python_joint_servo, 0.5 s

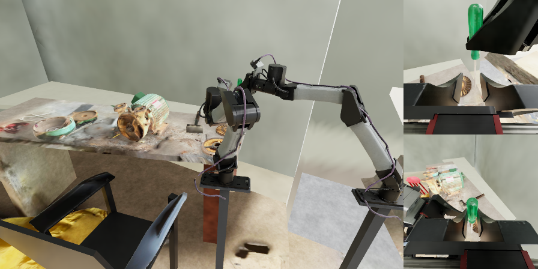R joints 59 133 125 8 0 0, 357 286 298, 51 86 0, 86 -51 0, 22. L joints 26 65 23 51 57 -6, 330 310 226, 85 -52 8, -52 -85 -3, 45. Camera -756 289 655, 86 14 -49, 16 -99 0
right.servo_j([1.034, 2.322, 2.185, 0.138, 0.001, -0.002])
right.gripper.move(0.022)
left.servo_j([0.457, 1.128, 0.403, 0.887, 1.001, -0.109])
left.gripper.move(0.045)

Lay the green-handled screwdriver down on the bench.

right.gripper.move(0.000)
left.servo_j([0.447, 1.114, 0.383, 0.832, 1.013, -0.140])
